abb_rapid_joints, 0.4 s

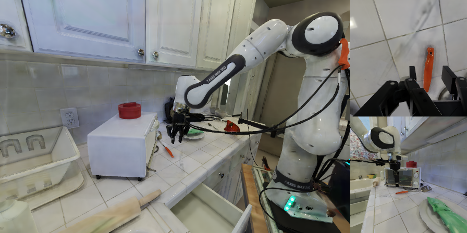R joints -8 2 5 -135 3 141 35, 524 -22 91, 7 4 -100, 64 76 8, 42. Camera 326 628 448, 30 -90 -30, -94 -33 6
MoveAbsJ [-8.1,1.8,4.8,-134.7,3.5,141.2,35.0], vmax, fine, tool0;
g_MoveTo 42.2;

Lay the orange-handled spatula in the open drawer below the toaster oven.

MoveAbsJ [-9.5,11.5,3.8,-126.7,4.0,142.0,33.4], vmax, fine, tool0;
g_MoveTo 42.3;
